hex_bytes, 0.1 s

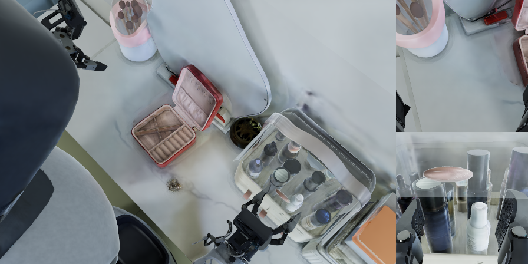R 182 775 146, 69 -15 71, 72 0 -70, 75. L -261 796 541, 71 58 40, 50 -1 -87, 121. Camera 1021, 0 93 36, 100 0 0

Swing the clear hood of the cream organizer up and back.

8788008727F981B7FF613800800800800800800000
